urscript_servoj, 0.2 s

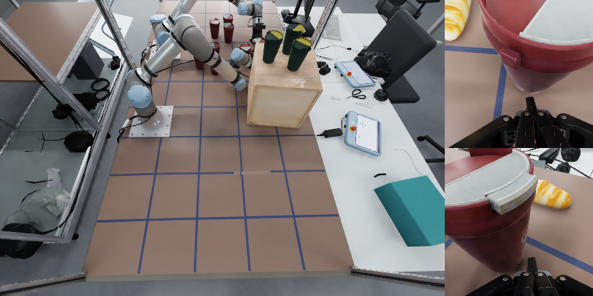R joints 111 -35 85 -189 -84 -5, 746 93 28, 65 37 -67, 49 -87 0, 0. L joints -70 -137 -77 -66 55 108, 751 335 32, 6 -58 -81, -100 -10 -1, 0. Camera 422 -1121 993, 2 48 -87, 100 -2 1
servoj([1.9460, -0.6100, 1.4863, -3.2900, -1.4717, -0.0866]) # right
rq_move(254) # right
servoj([-1.2281, -2.3861, -1.3508, -1.1596, 0.9638, 1.8783]) # left
rq_move(255) # left

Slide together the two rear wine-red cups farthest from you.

servoj([1.9798, -0.5903, 1.4403, -3.2642, -1.4972, -0.0634]) # right
rq_move(255) # right
servoj([-1.2589, -2.3819, -1.3680, -1.1285, 0.9574, 1.8423]) # left
